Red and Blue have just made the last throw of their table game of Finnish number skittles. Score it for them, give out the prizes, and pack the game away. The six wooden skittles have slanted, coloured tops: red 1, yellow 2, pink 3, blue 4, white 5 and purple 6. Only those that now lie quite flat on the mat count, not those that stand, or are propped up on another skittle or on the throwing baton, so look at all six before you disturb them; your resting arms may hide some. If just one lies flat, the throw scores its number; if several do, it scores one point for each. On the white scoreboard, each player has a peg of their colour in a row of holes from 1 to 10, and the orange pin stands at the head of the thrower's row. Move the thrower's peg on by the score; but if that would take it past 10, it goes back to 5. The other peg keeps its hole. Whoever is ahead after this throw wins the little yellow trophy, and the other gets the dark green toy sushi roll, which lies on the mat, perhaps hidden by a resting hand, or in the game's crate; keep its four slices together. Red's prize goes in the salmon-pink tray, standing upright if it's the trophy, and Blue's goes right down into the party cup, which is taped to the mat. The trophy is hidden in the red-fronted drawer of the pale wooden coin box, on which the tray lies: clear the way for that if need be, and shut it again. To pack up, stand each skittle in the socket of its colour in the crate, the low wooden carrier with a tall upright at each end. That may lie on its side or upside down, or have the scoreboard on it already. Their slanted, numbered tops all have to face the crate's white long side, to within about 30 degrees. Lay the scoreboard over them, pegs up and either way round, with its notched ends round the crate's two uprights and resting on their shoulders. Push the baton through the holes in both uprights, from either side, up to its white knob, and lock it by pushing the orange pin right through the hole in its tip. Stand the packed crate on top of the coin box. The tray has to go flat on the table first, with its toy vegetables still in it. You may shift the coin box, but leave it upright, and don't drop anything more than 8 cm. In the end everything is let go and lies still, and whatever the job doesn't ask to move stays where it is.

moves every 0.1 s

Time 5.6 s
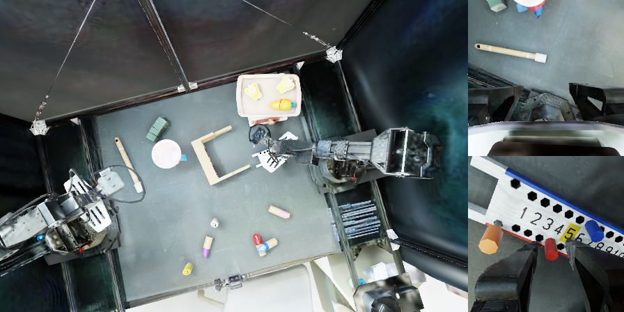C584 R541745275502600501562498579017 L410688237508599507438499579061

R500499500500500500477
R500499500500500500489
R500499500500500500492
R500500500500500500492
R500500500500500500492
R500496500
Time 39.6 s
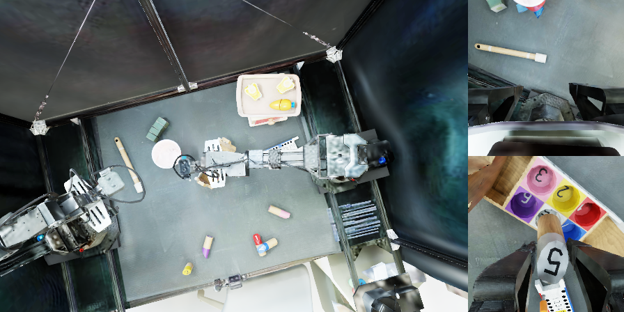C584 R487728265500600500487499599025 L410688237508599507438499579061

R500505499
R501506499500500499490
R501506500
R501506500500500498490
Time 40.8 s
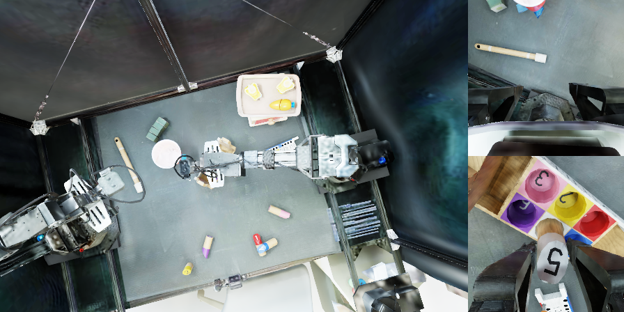C584 R487735265503600500487500599025 L410688237508599507438499579061

R500506499
R499505499500499499490
R499507500
R499505500
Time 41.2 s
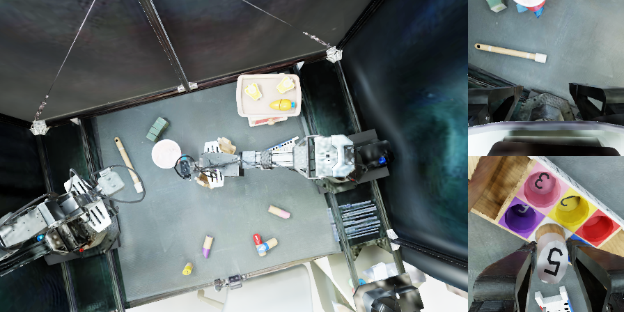C584 R487737265505600501487500599025 L410688237508599507438499579061

R498502500
hold
R500500500
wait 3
R500500500500500500514 L500500500500500500486
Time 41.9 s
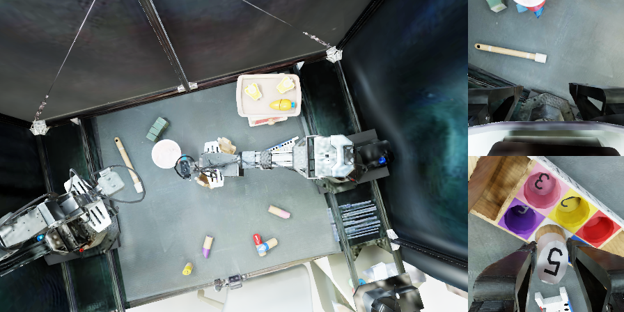C584 R487737265505600501487500599026 L410688237508599507438499579058

L500500500500500500486
L500500500500500500491
R500500500500500500492
R501500500500500499491
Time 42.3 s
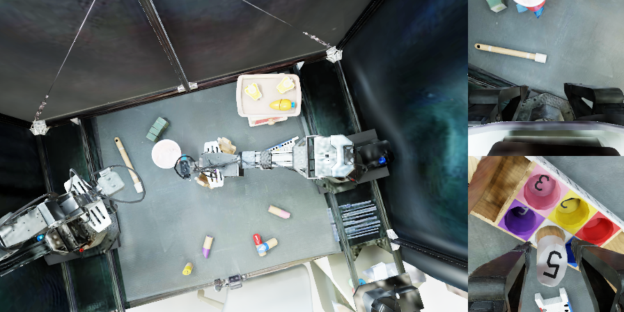C584 R487737265504600500487500599032 L410688237508599507438499579047

R501500500500500499494
hold
hold
hold
R499492500500500502500 L508506489499496500500
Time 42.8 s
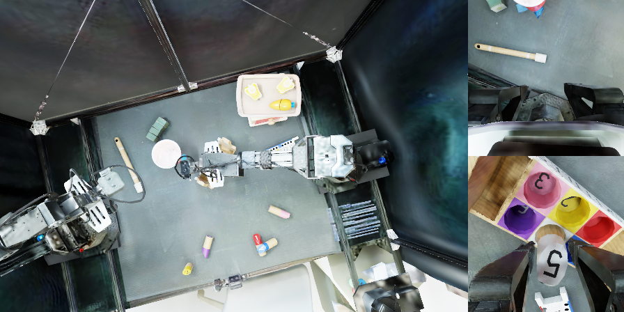C584 R487738265505600501487500599029 L410688237508599507437499578047

R499485500 L516511478498492500500
R499478500500500503500 L528519461497489500500
R498472500500500505500 L534524451497487501500
R497470500500500506500 L539528443497487501500
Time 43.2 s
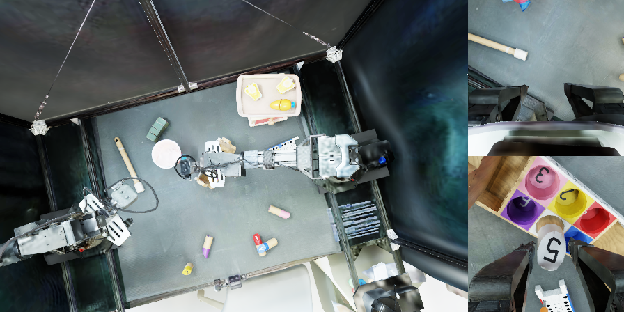C584 R487733265503600501487500599029 L421694224508600505425503566047

R497470500500500506500 L541529441497487501500
R498471500501503508500 L542531440497486501500
R498471499502507510500 L542531441497486501500
R501476497505514517500 L543530441497486500500
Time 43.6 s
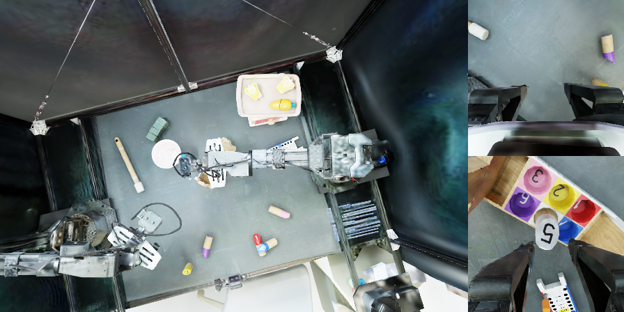C584 R487725266495600502494497600029 L436705203505600502414503551047

R505481493507519522500 L545528441497485499500
R507485487509523528500 L544529441496484499500
R509490484510525530500 L544530442496484499500
R510495484510524529500 L540529448497485499500
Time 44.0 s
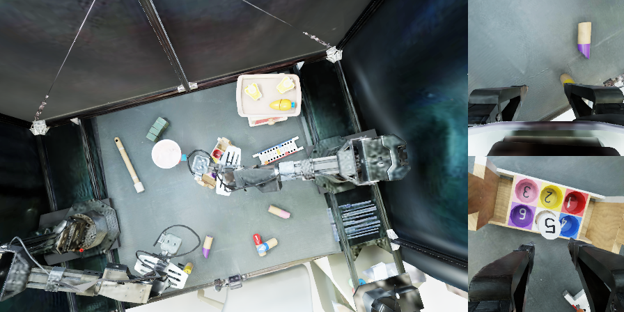C584 R490721262468593520530490595029 L451717183505600500405505532047

R511497484510521527500 L536528453497486498500
R513499485511519525500 L526523467497488498500
R513499485511518525500 L517519478497490498500
R514499484511517522500 L509509490498494499500
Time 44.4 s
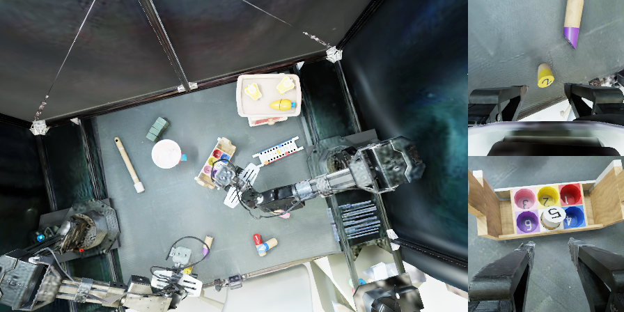C584 R494722257451577541559496580029 L459727172506600498402506518047

R514498485511515520500 L505501496
R513500487509512515500 L503496498
R512501490508509511500 L502495499
R508501495505504505500 L502495499
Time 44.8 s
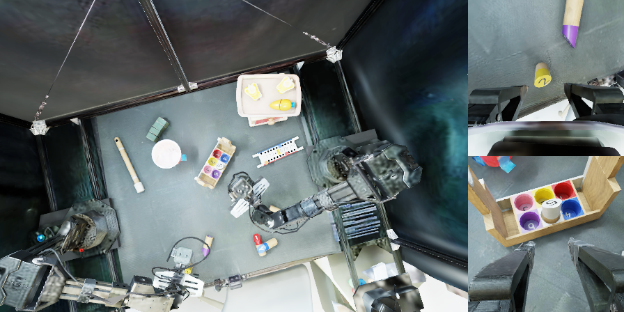C584 R498721252445564554572502570029 L460728171506600498402506517047

R504502499504501501500 L501495499
R502502502 L501496500
R501502502 L500496500
R501502502 L500497500
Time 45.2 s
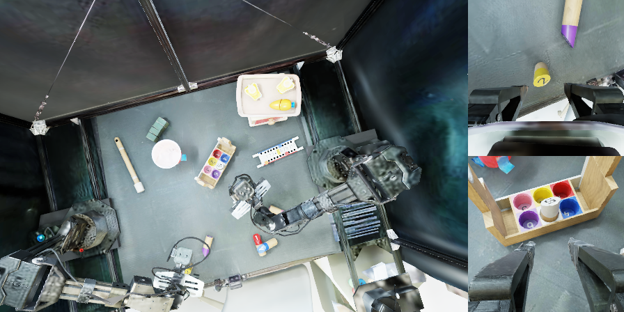C584 R499721252445563555572501569029 L460727171507600497402507516047

R501502502 L500497500
R501502501
hold
hold
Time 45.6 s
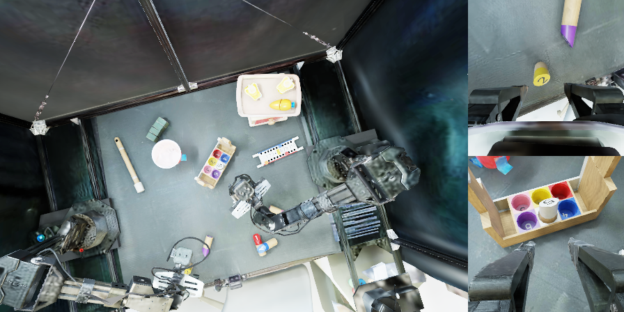C584 R499721252445562556572500569029 L460726171507600497402507516047

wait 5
L498510500501500501500
L497520499502500503500
L496530500503501504500
L495537502503501506500
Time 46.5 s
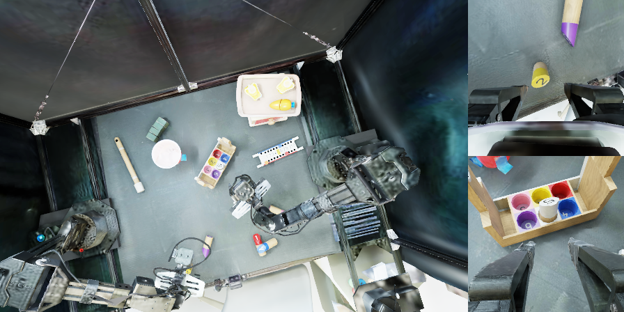C584 R499721252445562556572500570029 L461731170506600498402506517047

L495534503503500506500
L495530503503500506500
L495521503502500504500
L496513503502500503500
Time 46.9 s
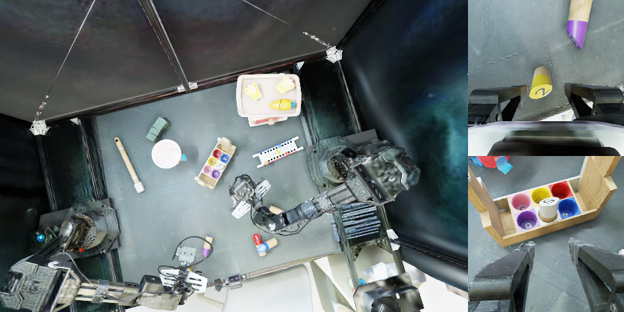C584 R499721252445562556572500570029 L461737170502600500401503517047

L495509503
L495509503
L495508503
L495508503
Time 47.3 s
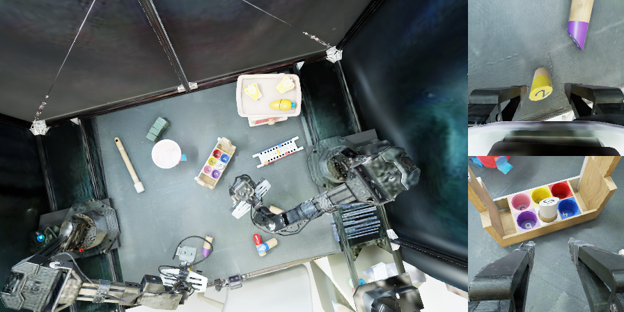C584 R499721252445562556572500570029 L460738171502600500401502516047

L496506502
L497504501
L498502501
hold
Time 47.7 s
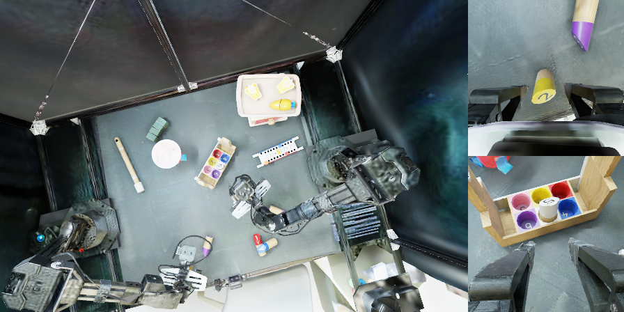C584 R499721252445562556572500570029 L460740171501600501401500517047

hold
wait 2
L501500500500500500460
L500500500500500500460
L500500500500500500467
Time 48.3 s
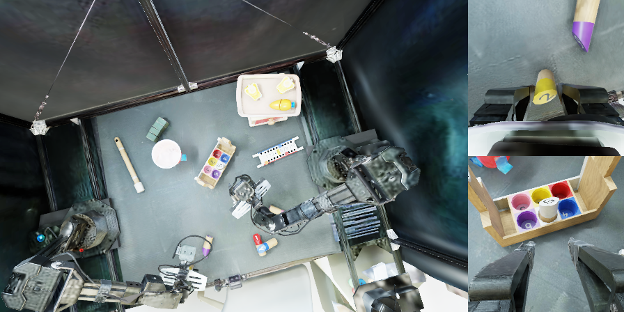C584 R499721252445562556572500570029 L459740171500600501401500517026

L500500500500500500475
L500500500500500500475
L500500500500500500475
L500488499
L500476499
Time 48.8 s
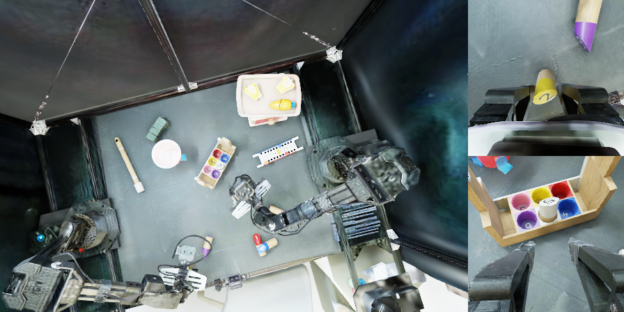C584 R499721252445562556572500570029 L458739171499600502401498517026

L497463500
L497453499
L484446504499500497490
L471441509498500497490
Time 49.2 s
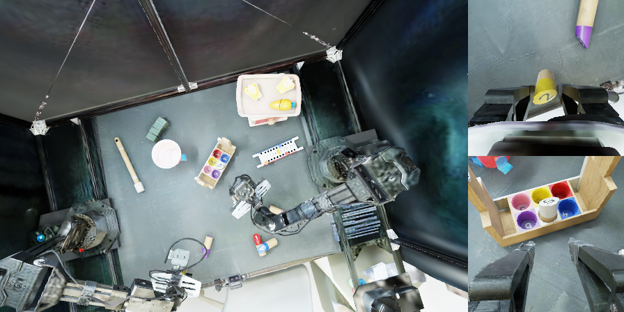C584 R499721252445562556572500570029 L454725172499600502401499517026

L462439519499507498490
L457443527499514499490
L458449535500524500490
L461454540500530500490
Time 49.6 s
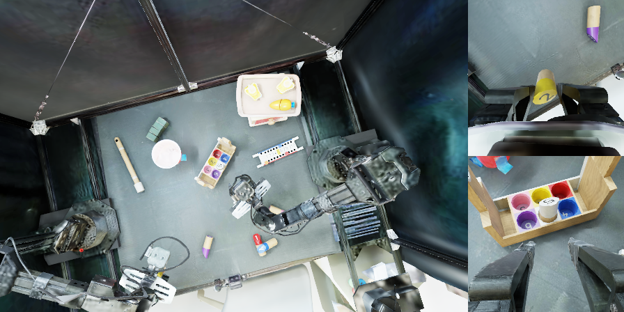C584 R499721252445562556572500570029 L440705180500600501408500539026

L468461544500534500490
L473465546500537500490
L481472547500538500490
L486477546500538500490
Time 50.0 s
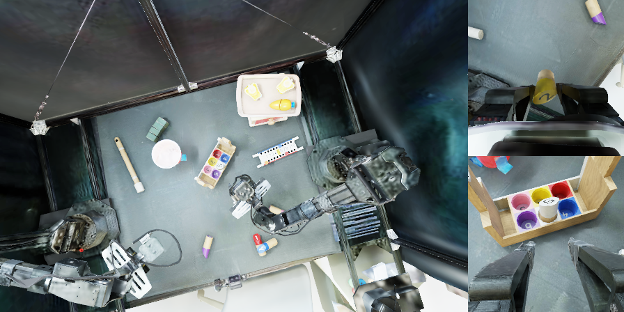C584 R499721252445562556572500570029 L430694196500600501438499578026

L493483546499537500490
L498486546499537499490
L506489547499537498490
L510492547500538498490
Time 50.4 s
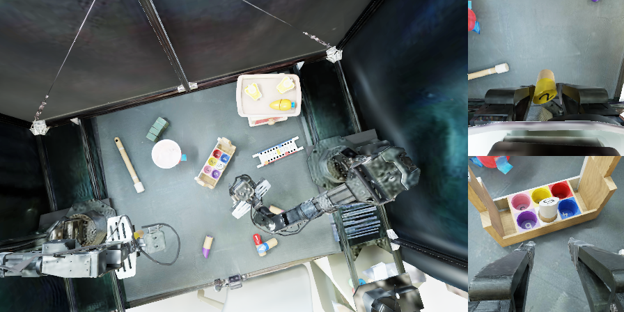C584 R499721252445562556572500570029 L429690212499600501484499599026

L516497548500538499490
L520502549500538499490
L527508550500537499490
L532511551500537499490
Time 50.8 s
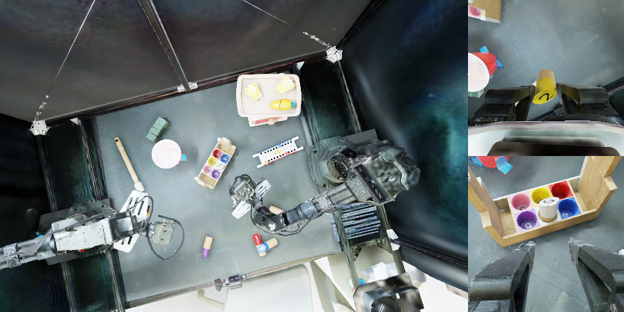C584 R499721252445562556572500570029 L435692228498600500534500594026

L538516551500537498490
L541520552500537498490
L545523550500534498490
L547526549500531498490
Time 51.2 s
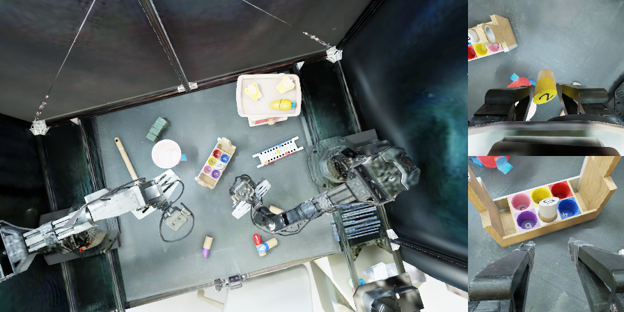C584 R499721252445562556572500570029 L447701245498600500573501568026

L550530546500528498490
L551533544500526498490
L553537541500519498490
L554540539500512498490
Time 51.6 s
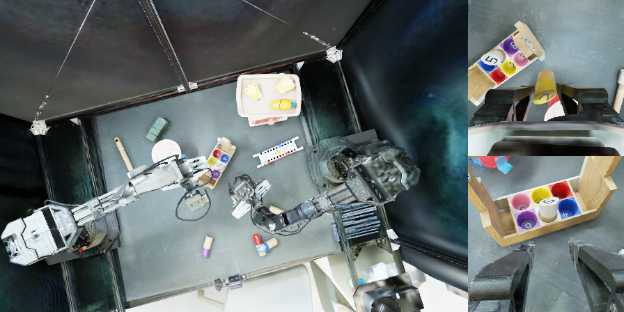C584 R499721252445562556572500570029 L464715259497600500590503543026

L549538532500505498490
L543536527
L532526519501500497490
L523519513501500497490
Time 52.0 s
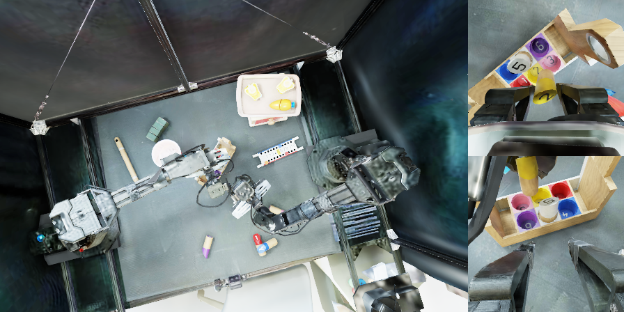C584 R499721252445562556572500570029 L477729266497600500592503540026

L513507508501500497490
L508498506500499497490
L505493505500499497490
L504493504
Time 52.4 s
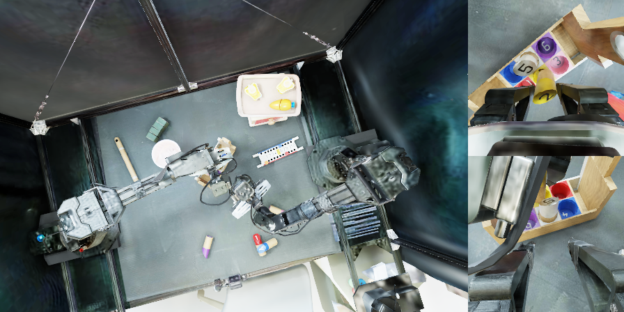C584 R499721252445562556572500570029 L479731267497600500592503540026

L503493503
L503493503
L503493503
L502494503
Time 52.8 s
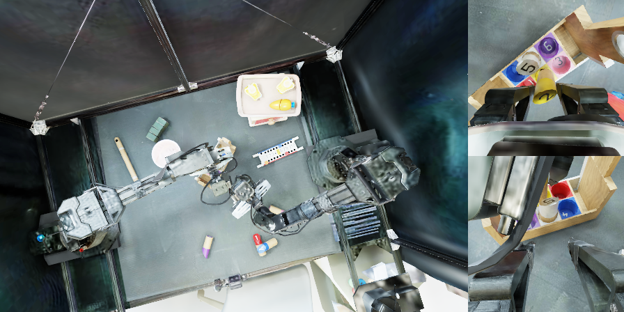C584 R499721252445562556572500570029 L479730268498600500592502540026

L501496502
L500496501
L501497500
L501497500
L500498500
L500498500
L500498500
hold
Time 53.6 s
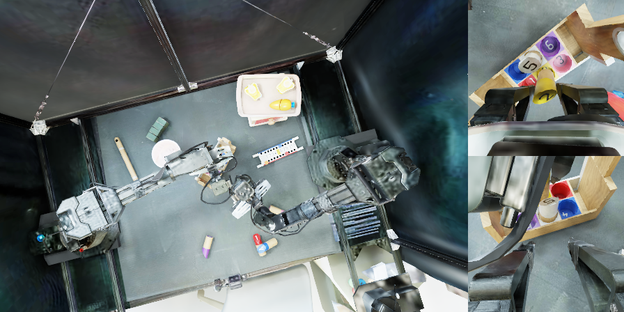C584 R499721252445562556572500570029 L480730268499600500591501540026

hold
hold
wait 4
R506501493502500503500
R512504487505500506500
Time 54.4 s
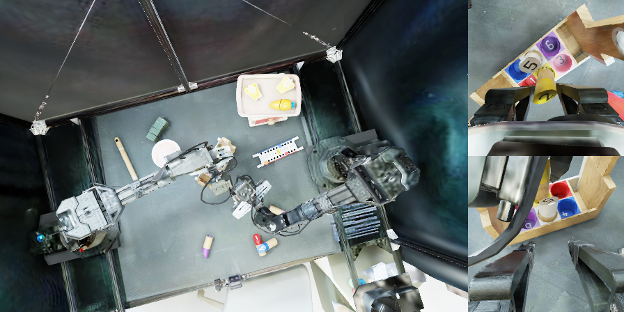C584 R500722251445560557573501569029 L480729268499600500591501540026

R516505483512499511500
R517504483517499515500
R516503484517499515500
R515502485515499513500
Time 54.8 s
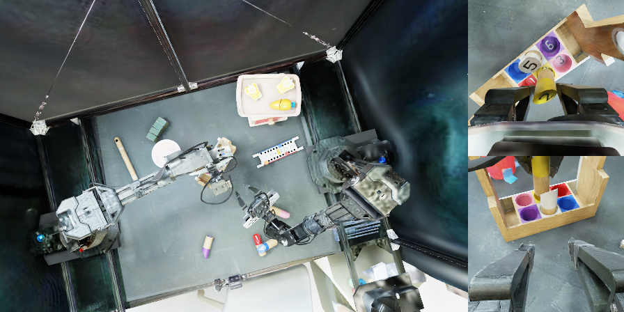C584 R506723244436541565572502569029 L479729268499600500591501540026

R513503489511499508500
R511502492507500505500
R507500497504500502500
R504500500
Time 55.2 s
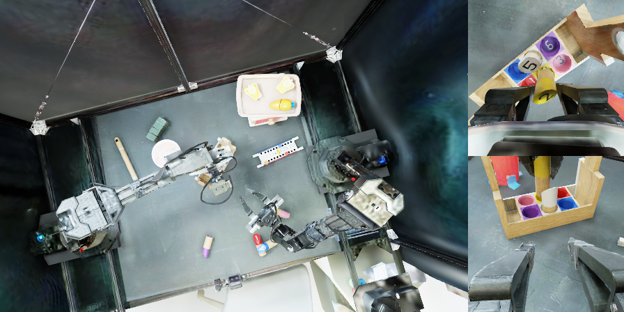C584 R509724241433532567571501570029 L479729268499600500591501540026

R502500502
R502500502
R501500502
R501500502
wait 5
L501501501
L502502501
L501504501
L502505501
L501507501
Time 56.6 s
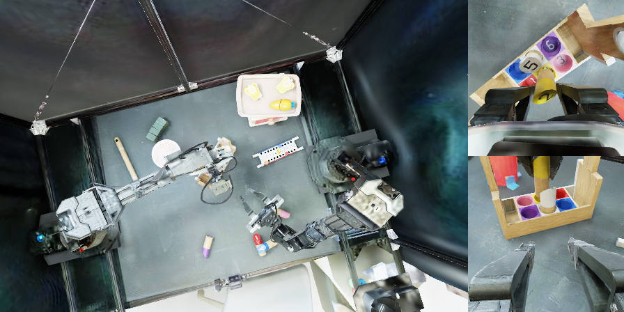C584 R509724242433531568571501570029 L480729268500600500591500540026

L501508501
L501510501
L500512500
L499514500499500503490
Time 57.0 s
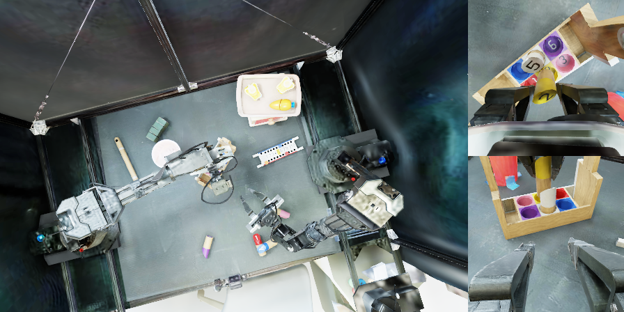C584 R509724242433531568571501570029 L480730269501600501591499540026

L498514499499500503490
L499514500
L501513500
L500516500
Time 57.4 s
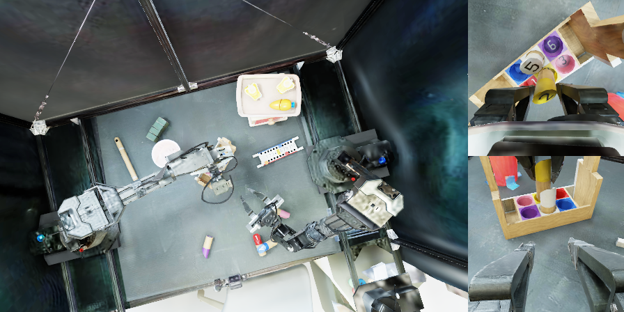C584 R509724242433531568571501570029 L480731269500600500592500540026

L499514500
L500500500500500500490
L500500500
hold
L500502500
L498498500
L497495501
L498494501
L498496501
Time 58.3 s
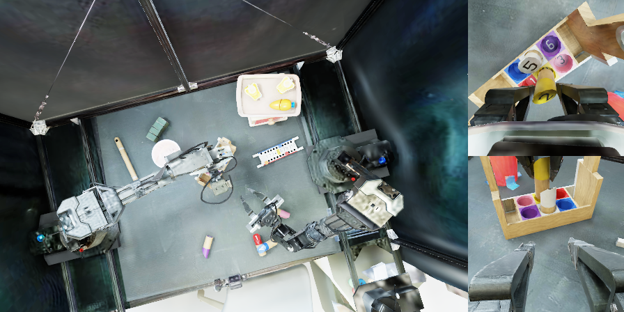C584 R509724242433531568571501570029 L480730268500600500592500540026

L499498502
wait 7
L501500498
L501500496500500499490
L502500494501500498490
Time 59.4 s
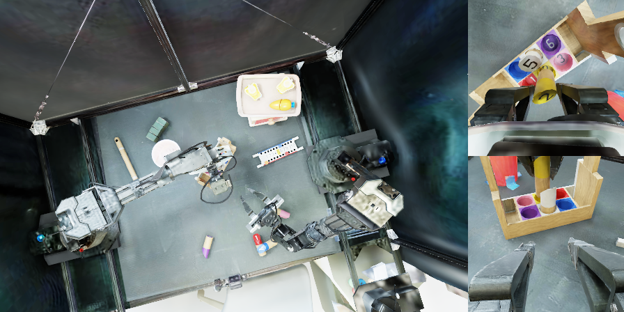C584 R509724242433531568571501570029 L479730269501600501591499540026

L501501494
L501502495
L501503495
L501503495
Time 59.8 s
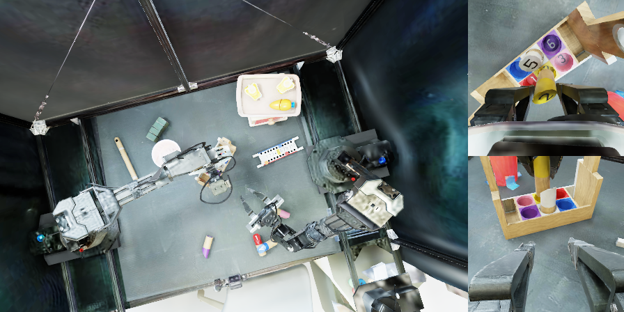C584 R509724242433531568571501570029 L480729269502600501591498540026

L501503495
L501503495
L500502497
L500501498
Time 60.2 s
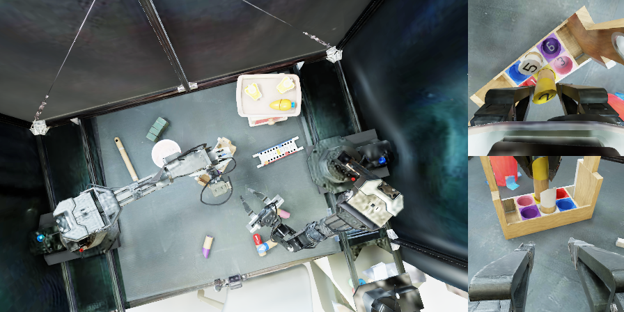C584 R509724242433531568571501570029 L480730268502600501591498540026

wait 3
L500502500
L500503499
L500504500499500501490
L500505500
L500507500
L501510501
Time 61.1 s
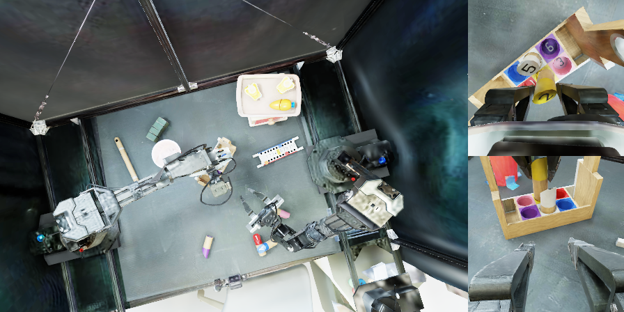C584 R509724242433531568571501570029 L480730267501600501591498540026

L501511501
L500511500
L500513500
L499514500498500503490
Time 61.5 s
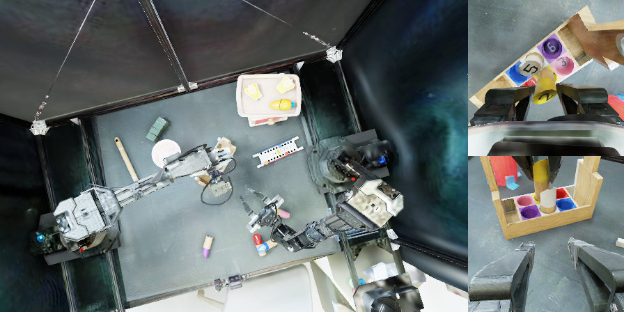C584 R509724242433531568571501570029 L480731268502600501591498540026

L499516500498500503490
L500500500500500500490
L500500500
hold
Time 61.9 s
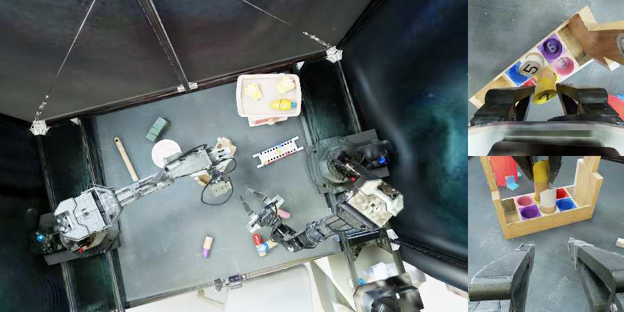C584 R509724242433531568571501570029 L480731268502600501591498540026

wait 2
L500496500
L500491500
L499492502
L500493504
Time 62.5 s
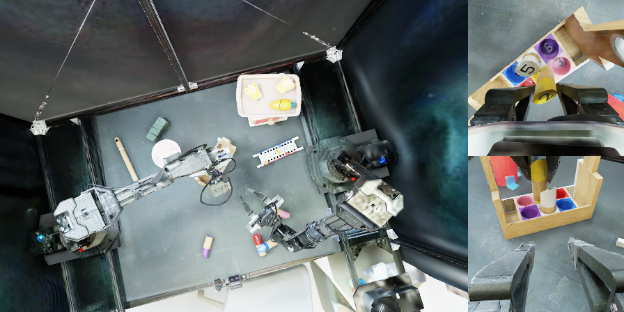C584 R509724242433531568571501570029 L479731267500600501591499540026

L500496506
L500496507
L500496506
L500496505
L500496505
L500496505
L500496505
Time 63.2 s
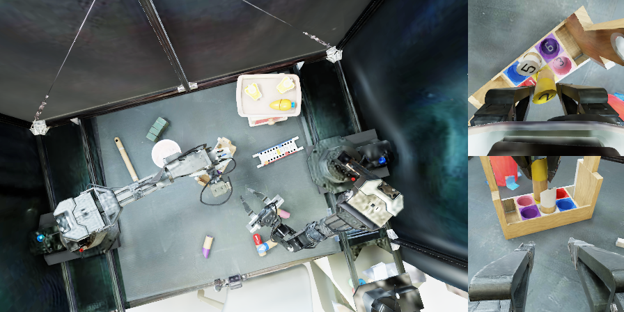C584 R509724242433531568571501570029 L479730268501600501592499540026

L500497505
L500498503
L501498502
L501498500
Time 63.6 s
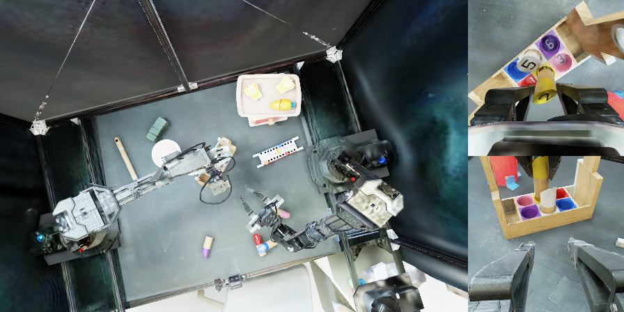C584 R509724242433531568571501570029 L479730269501600501591498540026

L501498500
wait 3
L500501500
L499501501
L499501501
L499503501
L499504501499500501490
L499505500
L499507500
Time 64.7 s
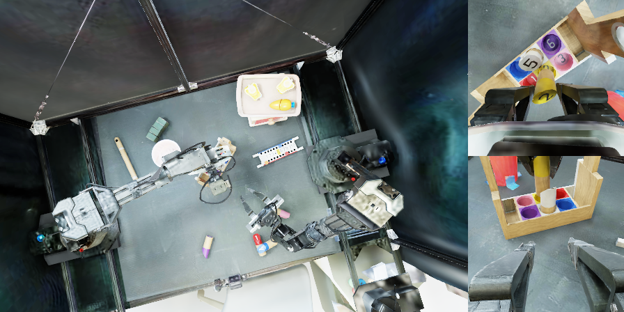C584 R509724242433531568571501570029 L479729269502600501592498540026

L499509500
L499511500
L499513500499500503490
L498515500499500503490
